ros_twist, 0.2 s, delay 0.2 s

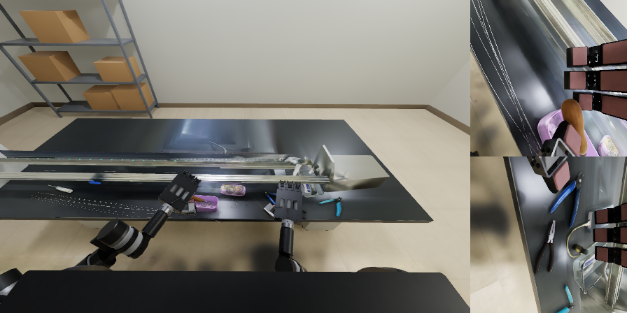R 521 -224 65, 76 49 -43, 50 -86 -10, 85, tips -31 89 163, 1 178 200, -4 202 176, -2 222 148. L 540 221 96, 27 -70 -66, -94 -35 -1, 24, tips -20 -99 156, -30 -134 151, -41 -140 116, -40 -158 90. Base. Camera 110 0 801, 71 0 -70, 0 -100 0

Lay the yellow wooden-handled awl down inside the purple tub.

right_twist: {linear: {x: 0.000, y: 0.000, z: 0.000}, angular: {x: 0.00, y: 0.00, z: 0.00}}
right_gripper: {position: 0.085}
right_thumb: {thumb_x: 0.000, thumb_y: 0.000, thumb_z: 0.000}
right_index: {index_x: 0.000, index_y: 0.000, index_z: 0.000}
right_middle: {middle_x: 0.000, middle_y: 0.000, middle_z: 0.000}
right_ring: {ring_x: 0.000, ring_y: 0.000, ring_z: 0.000}
left_twist: {linear: {x: 0.008, y: -0.057, z: -0.071}, angular: {x: 0.60, y: -0.04, z: -0.03}}
left_gripper: {position: 0.023}
left_thumb: {thumb_x: 0.000, thumb_y: 0.000, thumb_z: 0.000}
left_index: {index_x: 0.000, index_y: 0.000, index_z: 0.000}
left_middle: {middle_x: 0.000, middle_y: 0.000, middle_z: 0.000}
left_ring: {ring_x: 0.000, ring_y: 0.000, ring_z: 0.000}
cmd_vel: {linear: {x: 0.000, y: 0.000}, angular: {z: -0.01}}
